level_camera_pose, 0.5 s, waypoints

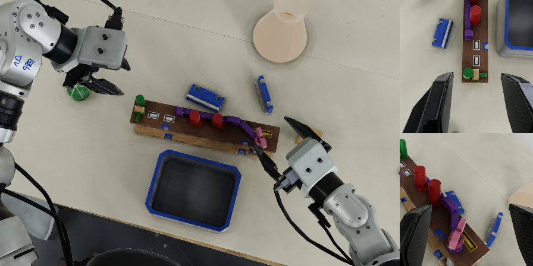R 114 759 195, -59 27 76, 76 -15 63, 59. L -118 712 271, 58 80 -16, -22 -3 -97, 36. Camera 918, 0 97 25, 100 0 0
R529690299441527576576485563059 L471678318558580484478497403036

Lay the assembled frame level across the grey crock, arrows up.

R537699301428560536534485593060 L466703318568571483477499403037
